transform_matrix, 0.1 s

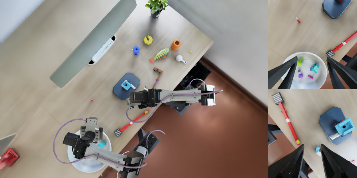R 236 11 144, 16 25 -95, 84 -55 0, 42. L 329 310 185, 18 -26 -95, -80 -60 1, 72. Camera 240 50 1176, 7 -7 -100, -75 -66 0
right matrix: 0.523 0.837 0.162 0.236 0.798 -0.548 0.252 0.011 0.300 -0.003 -0.954 0.144; gripper: 0.042
left matrix: 0.574 -0.798 0.184 0.329 -0.753 -0.603 -0.264 0.310 0.321 0.013 -0.947 0.185; gripper: 0.072

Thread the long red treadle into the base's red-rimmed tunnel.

right matrix: 0.439 0.888 0.136 0.216 0.851 -0.460 0.254 0.031 0.288 0.004 -0.958 0.128
left matrix: 0.477 -0.867 0.143 0.327 -0.795 -0.495 -0.351 0.307 0.375 0.054 -0.925 0.170
